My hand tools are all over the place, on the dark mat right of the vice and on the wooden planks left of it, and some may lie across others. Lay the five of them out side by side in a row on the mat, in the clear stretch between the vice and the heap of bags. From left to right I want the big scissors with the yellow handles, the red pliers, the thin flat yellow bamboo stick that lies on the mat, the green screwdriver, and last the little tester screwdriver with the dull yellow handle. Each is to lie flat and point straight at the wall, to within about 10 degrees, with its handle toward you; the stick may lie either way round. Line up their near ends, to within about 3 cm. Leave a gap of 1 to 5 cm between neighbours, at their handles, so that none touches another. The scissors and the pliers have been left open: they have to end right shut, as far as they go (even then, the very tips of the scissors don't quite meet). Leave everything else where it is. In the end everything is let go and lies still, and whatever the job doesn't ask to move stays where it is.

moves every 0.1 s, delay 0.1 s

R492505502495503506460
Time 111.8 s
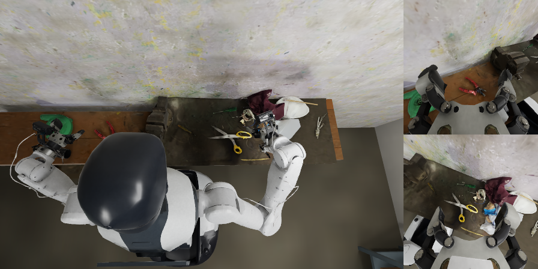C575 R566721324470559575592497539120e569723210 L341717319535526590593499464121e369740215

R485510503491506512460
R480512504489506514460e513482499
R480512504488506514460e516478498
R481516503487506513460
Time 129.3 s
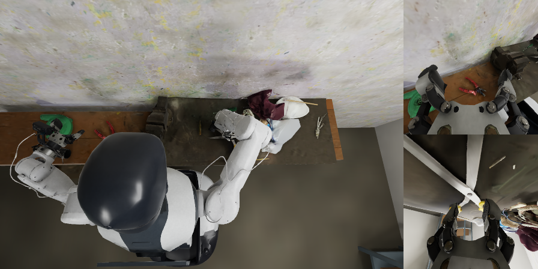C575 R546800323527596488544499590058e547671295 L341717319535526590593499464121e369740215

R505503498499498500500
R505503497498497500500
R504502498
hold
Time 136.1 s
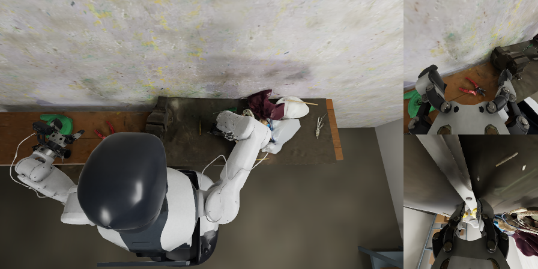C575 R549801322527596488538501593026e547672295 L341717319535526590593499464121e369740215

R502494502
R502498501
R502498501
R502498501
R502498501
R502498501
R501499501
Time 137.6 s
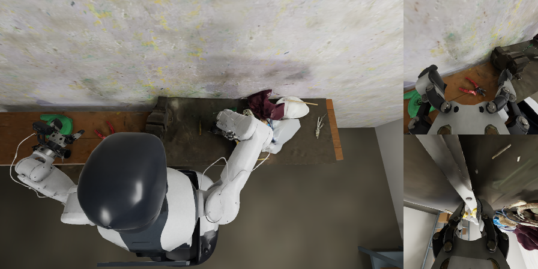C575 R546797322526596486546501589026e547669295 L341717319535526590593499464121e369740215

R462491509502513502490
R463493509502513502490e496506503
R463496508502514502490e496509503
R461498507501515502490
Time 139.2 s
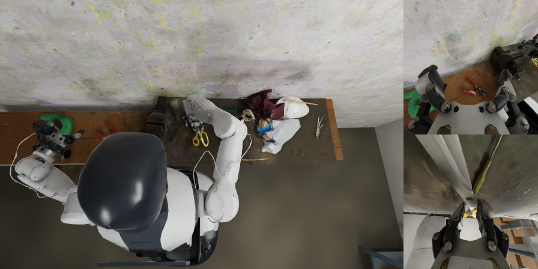C575 R490793332507596475596500527026e527683302 L341717319535526590593499464121e369740215

R460508505498514502490
R475506502499508501490
R479507502499507500490
R480510503499509500490
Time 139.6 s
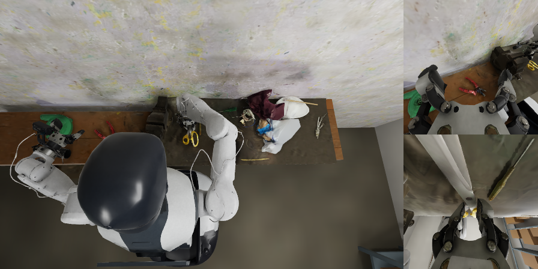C575 R478795334503596472600500510026e518691302 L341717319535526590593499464121e369740215

R476510502499508501490
R485507500499504500490
R491508500499502500490
R493510499499502500490
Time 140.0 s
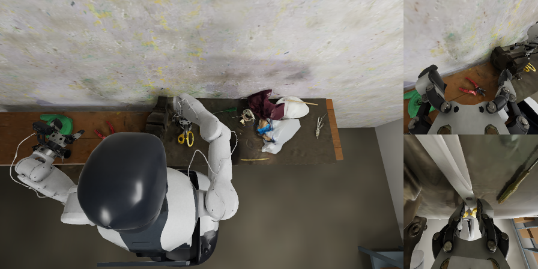C575 R473798335500596471600501503026e513695301 L341717319535526590593499464121e369740215

R494511499
R494509499500501501490
R495508499500501501490
R496506499
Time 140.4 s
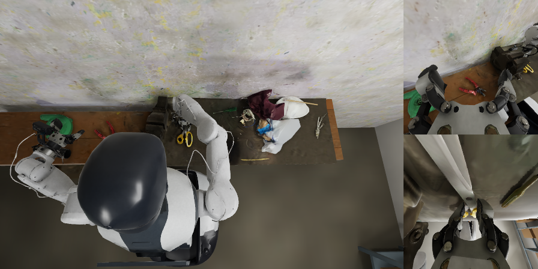C575 R471802335500596471600500501026e509699300 L341717319535526590593499464121e369740215

R495505499500501500490
R495505499
R495506499499501500490
R496505499
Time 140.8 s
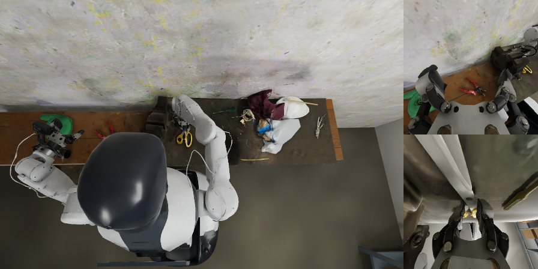C575 R470804335500596470600500500026e508701299 L341717319535526590593499464121e369740215

R497503499
R498501499
R498501499
R498501499
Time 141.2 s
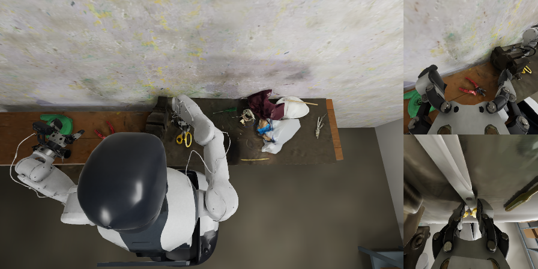C575 R470805335500595470600500499026e506702299 L341717319535526590593499464121e369740215

R498501499
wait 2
R499500499500500500514
R499499499500500500514
R501487499501500501512
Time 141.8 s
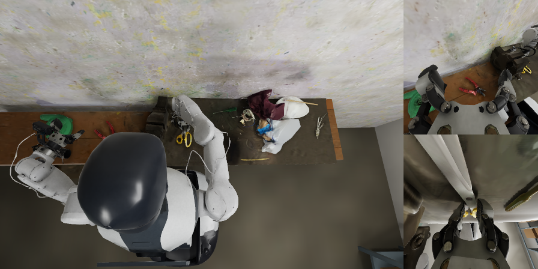C575 R470805335500595470600500500032e507701299 L341717319535526590593499464121e369740215

R505474502
R518475504506500500492
R527483504509500499492
R534491500509500500494
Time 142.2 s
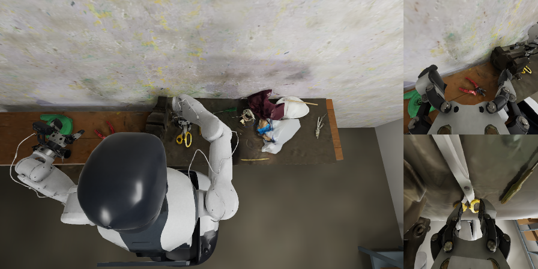C575 R473797335499597476600501500034e517694301 L341717319535526590593499464121e369740215

R534496501510499500500
R522499499506500500500
R518500499505500500500
R520502501506499499500
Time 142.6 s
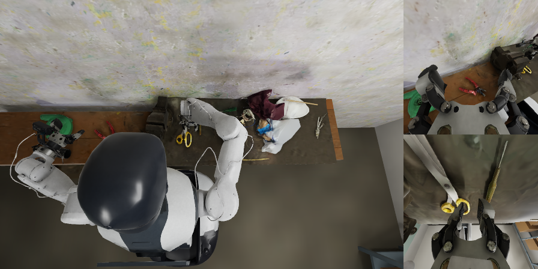C575 R483796335499599487600501501031e532688300 L341717319535526590593499464121e369740215

R524502501506500499500
R515501500503500499500
R513502500503500499500
R512503501504500500500
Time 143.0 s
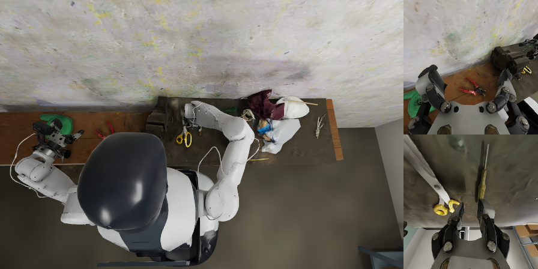C575 R489797335500600493600501502031e538688299 L341717319535526590593499464121e369740215

R514504501503501500500
R511503501502500499500
R509503500
R508502499502500500500
